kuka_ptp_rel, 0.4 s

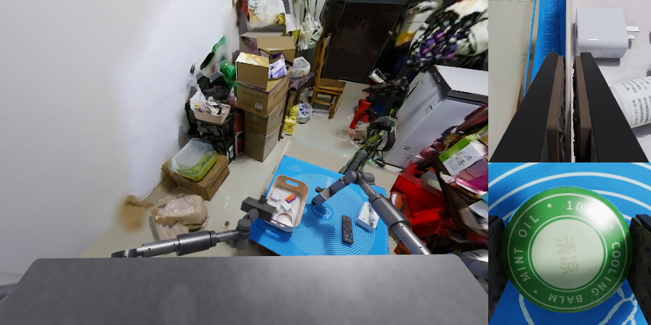R joints 111 -90 -82 -56 30 68 -37, 552 -418 49, 16 12 -98, 56 -83 -1, 45. L joints 57 127 -39 -37 45 35 -87, 520 -112 107, 67 -38 -64, -45 -89 7, 2. Torso joints 128. Base. Camera 84 1 912, 66 0 -75, -1 -100 -1

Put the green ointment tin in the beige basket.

R: PTP_REL {A1 0.96, A2 1.90, A3 -1.41, A4 -14.08, A5 1.09, A6 13.12, A7 0.20}
R: GRIP(0.0)
L: PTP_REL {A1 0.00, A2 0.00, A3 0.00, A4 0.00, A5 0.00, A6 0.06, A7 -0.06}
L: GRIP(0.0)
